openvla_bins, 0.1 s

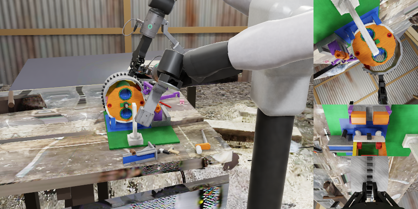R -87 -110 1220, -42 87 25, 21 37 -91, 11. L -15 -92 1115, -20 -5 98, -90 -39 -21, 57. Camera 531, 0 -93 -36

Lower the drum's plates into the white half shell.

128 130 129 128 128 128 0 128 128 128 128 128 128 204
